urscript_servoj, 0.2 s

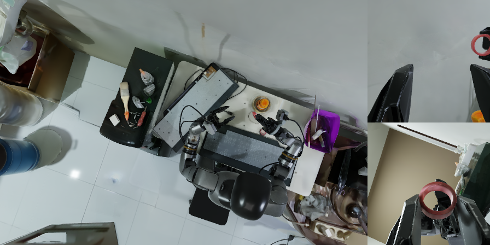R joints -43 -11 -13 19 93 76 16, 315 20 222, 20 95 25, 34 17 -92, 28. L joints -4 24 12 -13 -26 -21 -46, 290 129 221, 63 -64 44, -52 -77 -37, 45. Camera 75 248 1243, 10 5 -99, 35 -94 -1
servoj([-0.7460, -0.1857, -0.2332, 0.3318, 1.6187, 1.3228, 0.2756]) # right
rq_move(169) # right
servoj([-0.0692, 0.4232, 0.2166, -0.2258, -0.4486, -0.3703, -0.8077]) # left
rq_move(113) # left

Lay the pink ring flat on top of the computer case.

servoj([-0.7903, -0.1336, -0.2137, 0.3930, 1.5987, 1.2817, 0.3074]) # right
rq_move(255) # right
servoj([-0.1331, 0.4069, 0.1657, -0.1880, -0.4244, -0.3919, -0.8412]) # left
rq_move(112) # left
